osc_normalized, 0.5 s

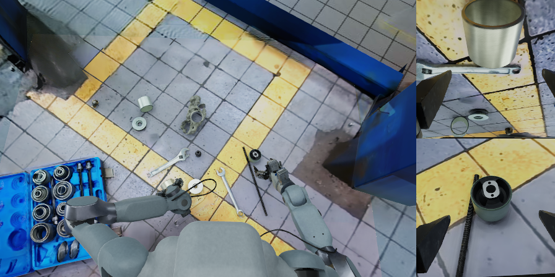R 467 -244 93, 66 32 -68, 44 -90 0, 92. L 339 211 98, 38 28 -88, -58 81 0, 91. Camera 67 28 1577, 33 0 -94, 3 -100 1

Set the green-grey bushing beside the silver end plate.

[0.000, 0.000, 0.000, 0.000, 0.000, 0.000, -0.79, 0.006, -0.005, 0.012, -0.001, 0.000, 0.000, -0.80]
